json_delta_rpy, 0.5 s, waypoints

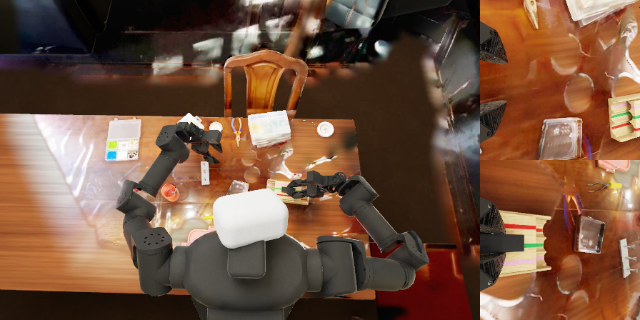R 334 -194 58, 8 70 -71, 99 -11 0, 22. L 478 121 87, -12 -48 -87, -97 22 0, 44. Camera -5 8 1345, 35 1 -94, 2 -100 -1

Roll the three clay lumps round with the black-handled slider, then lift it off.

{"right": {"position": {"x": 0.4, "y": 7.1, "z": -5.8}, "grip": 0.00}, "left": {"position": {"x": -0.2, "y": 0.1, "z": -0.2}, "rotation": {"roll": 0.1, "pitch": 0.0, "yaw": 0.1}, "grip": 0.48}}
